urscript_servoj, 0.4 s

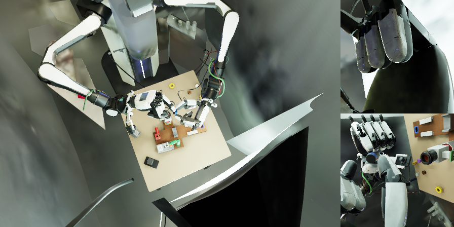R joints -27 -55 53 -23 63 -73, 435 -7 264, 8 84 -54, -14 -52 -84, 35, tips 43 104 66, 46 42 73, 22 75 5, 35 74 -9, 46 75 -28. L joints 37 -67 72 4 -45 -40, 445 22 245, -21 -66 72, 94 -34 -4, 15, tips 39 -94 71, 39 -52 72, 22 -73 14, 36 -74 -2, 51 -73 -16. Camera 766 -135 1452, -26 10 -96, 37 93 0
servoj([-0.4775, -0.9685, 0.9268, -0.3972, 1.0942, -1.2800]) # right
rq_move(159) # right
set_thumb([0.043, 0.104, 0.066]) # right
set_index([0.046, 0.042, 0.073]) # right
set_middle([0.022, 0.075, 0.005]) # right
set_ring([0.035, 0.074, -0.009]) # right
set_little([0.046, 0.075, -0.028]) # right
servoj([0.6382, -1.1660, 1.2612, 0.0749, -0.7874, -0.6905]) # left
rq_move(213) # left
set_thumb([0.039, -0.094, 0.071]) # left
set_index([0.039, -0.052, 0.072]) # left
set_middle([0.022, -0.073, 0.014]) # left
set_ring([0.036, -0.074, -0.002]) # left
set_little([0.051, -0.073, -0.016]) # left

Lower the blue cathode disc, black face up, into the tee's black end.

servoj([-0.4956, -1.0207, 0.9588, -0.3845, 1.1122, -1.2955]) # right
rq_move(169) # right
servoj([0.6383, -1.1663, 1.2612, 0.0749, -0.7890, -0.6916]) # left
rq_move(243) # left
set_thumb([0.039, -0.095, 0.071]) # left
